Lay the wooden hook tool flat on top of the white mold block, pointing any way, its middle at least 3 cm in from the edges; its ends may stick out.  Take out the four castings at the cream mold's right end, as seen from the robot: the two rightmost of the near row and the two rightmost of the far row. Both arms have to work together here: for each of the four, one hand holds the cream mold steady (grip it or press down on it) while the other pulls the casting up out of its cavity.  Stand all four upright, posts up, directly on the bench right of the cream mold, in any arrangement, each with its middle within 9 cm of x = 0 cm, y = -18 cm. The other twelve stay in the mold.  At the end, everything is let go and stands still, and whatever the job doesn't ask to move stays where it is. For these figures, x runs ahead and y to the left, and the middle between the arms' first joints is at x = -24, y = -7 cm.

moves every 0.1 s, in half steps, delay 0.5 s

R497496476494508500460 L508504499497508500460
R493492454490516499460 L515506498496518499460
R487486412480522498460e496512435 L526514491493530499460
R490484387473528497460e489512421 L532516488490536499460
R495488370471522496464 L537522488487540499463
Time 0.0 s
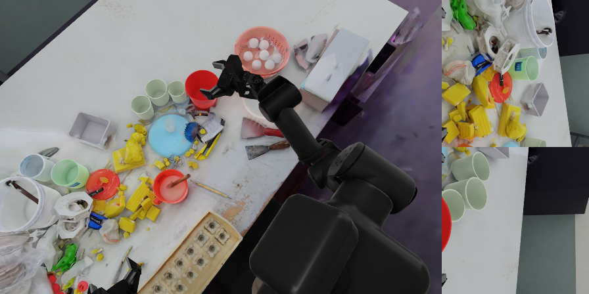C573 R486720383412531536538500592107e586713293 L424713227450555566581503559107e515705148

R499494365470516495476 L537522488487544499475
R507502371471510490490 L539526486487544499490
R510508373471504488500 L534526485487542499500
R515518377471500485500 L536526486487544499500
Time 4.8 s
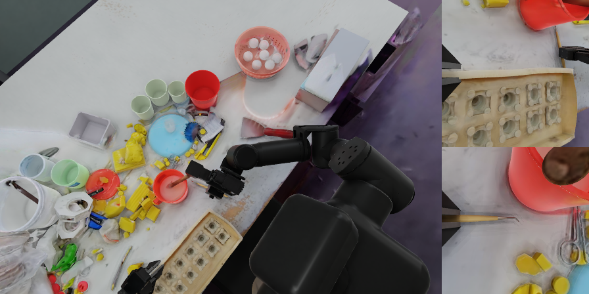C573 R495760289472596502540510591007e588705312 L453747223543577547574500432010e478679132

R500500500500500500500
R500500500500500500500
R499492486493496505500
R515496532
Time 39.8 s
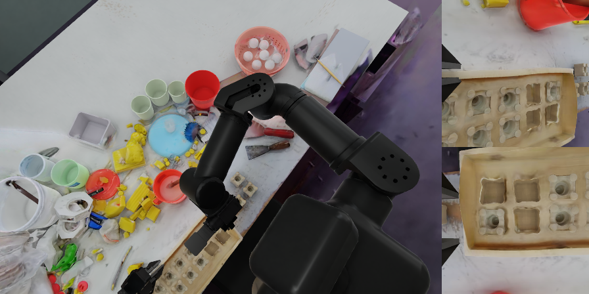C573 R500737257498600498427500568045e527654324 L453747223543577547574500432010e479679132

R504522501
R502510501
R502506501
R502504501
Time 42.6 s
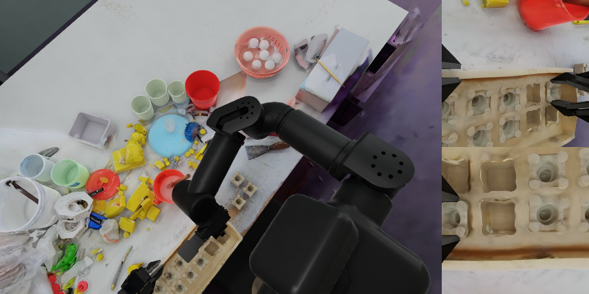C573 R497752254498600498426500567038e525663317 L453747223543577547574500432010e479679132

R500458500
R500440500
R500420500
R497420513
R499430526
R515456553
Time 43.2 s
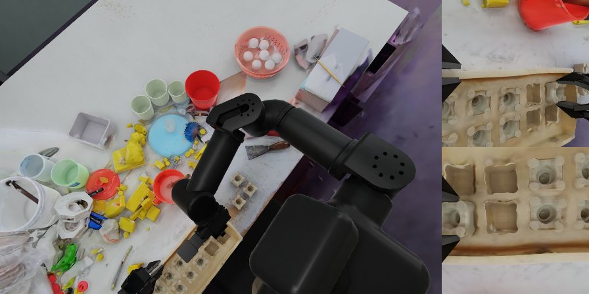C573 R497746254498600498427500568038e524659318 L453747223543577547574500432010e479679132

R525476575
R536498598
R542508606
R540532591e582514559
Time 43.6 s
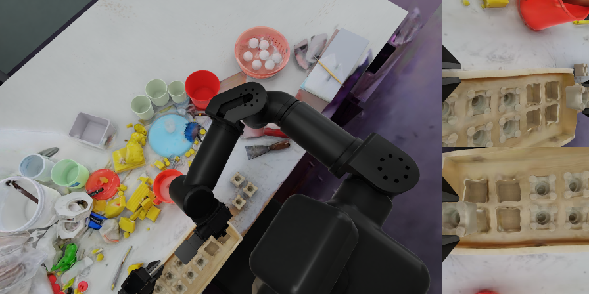C573 R498732256499600498427501568038e526652323 L453747223543577547574500432010e479679132

R531552567e566516540
R522574541
R517592523
R514590505
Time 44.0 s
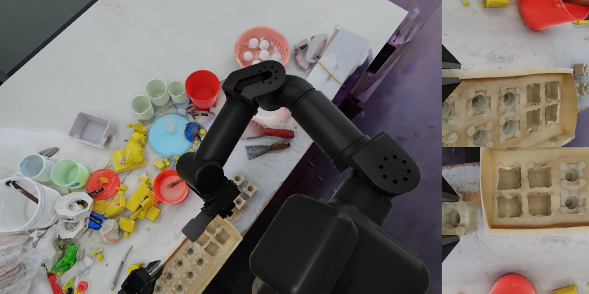C573 R505732277498600498426500568038e538651334 L453747223543577547574500432010e479679132

R510580501e500522494
R505558497e491504495
R502542504
R497526503
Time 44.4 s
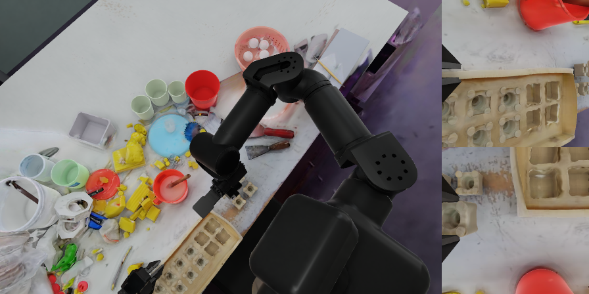C573 R508745285497600499426499567038e546656339 L453747223543577547574500432010e479679132

R501518498
R500508497499500502514
R498502499499500502508
R500500500500500500505e494492500
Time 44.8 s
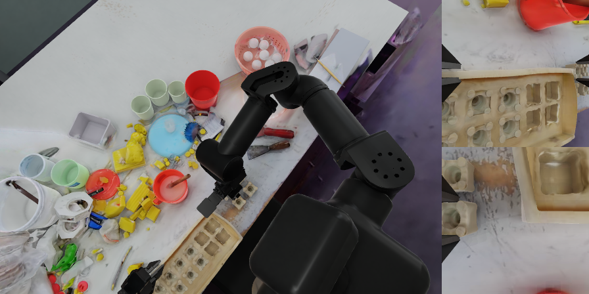C573 R509758285498600498426500568038e547661338 L453747223543577547574500432010e479679132

Re494492500
R496498502
R496498502
hold
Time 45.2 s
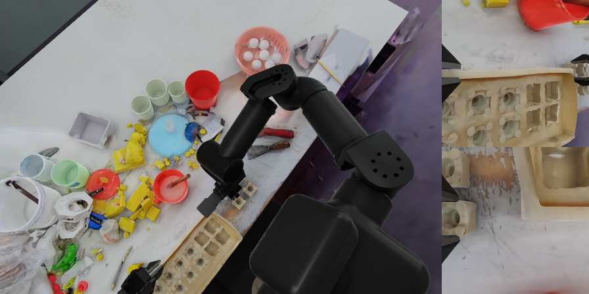C573 R509760285498600498426500568046e547662338 L453747223543577547574500432010e479679132

hold
hold
hold
R500482500 L500500500500500500524
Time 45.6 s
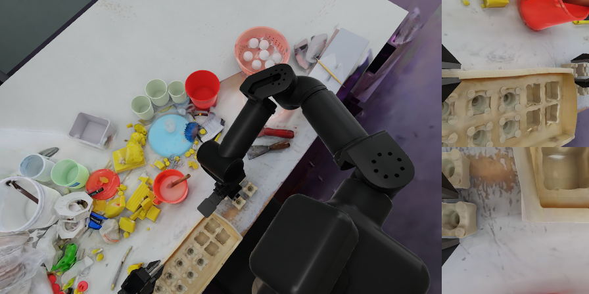C573 R509760285498600498426500568046e546662338 L453747223543577547574500432010e479679132

R500464500 L500500500500500500524
R503438508 L500482500500500500519
R510420519 L500464500500500500505
R518420534 L492444491
R525428544e545432534 L488432484
R528440541e544434528 L480438477
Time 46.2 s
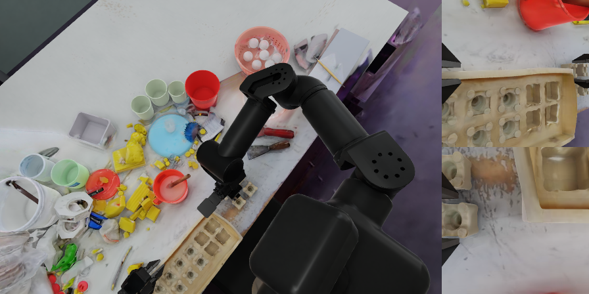C573 R510757285499600498426501568046e547659339 L453747224543577547574500432027e479679132

R522448535 L477448475
R517462526 L480462477
R514472520 L485470484
R509482511e514466505 L491482489
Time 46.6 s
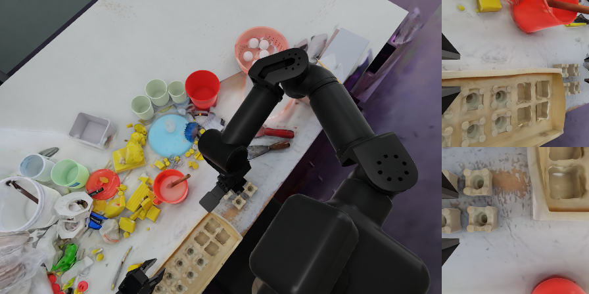C573 R515741291499600498426501568046e553649344 L452736222543576548574500432032e479675130

R506486508e509466502 L494488492
R505492507 L497494495
L498496496
L500498497
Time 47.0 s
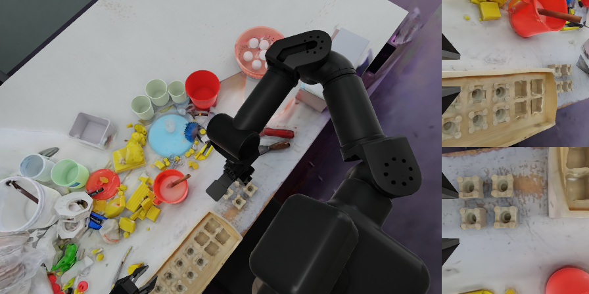C573 R518735295499600498426500568046e559642347 L450729219543577547574500432032e479673128

hold
hold
hold
hold
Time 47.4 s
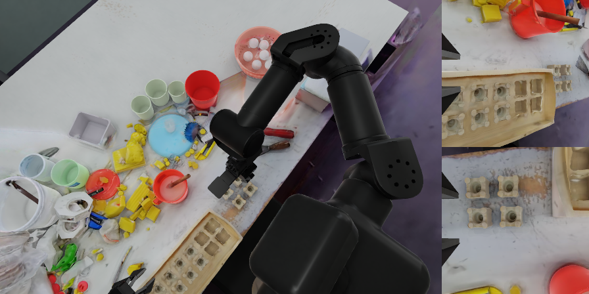C573 R519733297498600498426500568046e560638347 L449727218543577547574501432032e480672127

hold
hold
hold
hold
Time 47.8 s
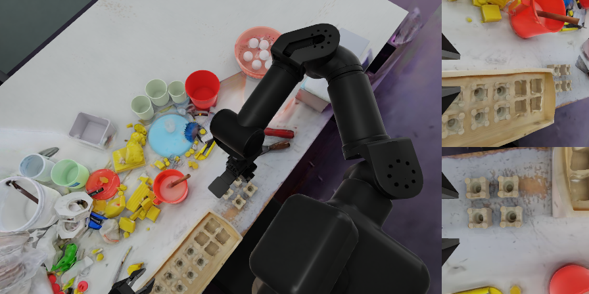C573 R519733297498600498426500568046e560638347 L449727218543577547574500432032e480672127

hold
hold
hold
hold
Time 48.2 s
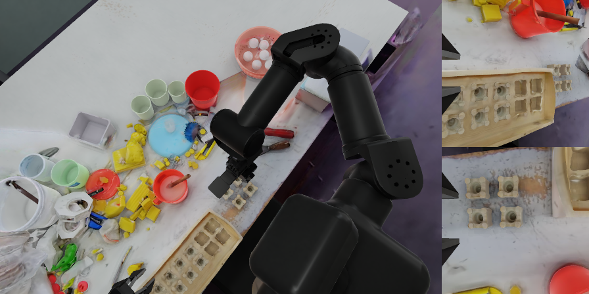C573 R519733297498600498426500568046e560638347 L449727218543577547574500432032e480672127

hold
hold
hold
hold
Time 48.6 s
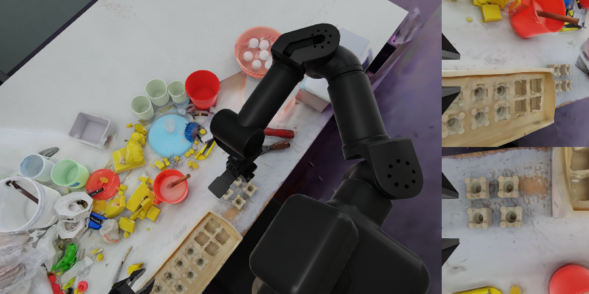C573 R519733297498600498426500568046e560638347 L449727218543577547574500432032e480672127

done
